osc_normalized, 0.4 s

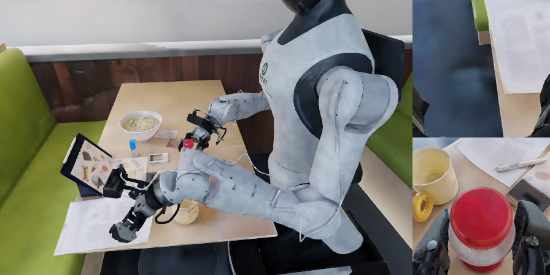R 373 -70 147, 66 66 -36, 70 -71 0, 64. L 554 252 198, 78 -10 -61, -12 -99 1, 120. Camera 385 732 767, -9 -82 -57, -99 11 0

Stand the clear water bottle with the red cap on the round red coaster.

[0.009, 0.037, 0.006, 0.000, -0.011, -0.002, 0.33, 0.000, 0.000, 0.000, 0.000, 0.000, 0.000, -1.00]
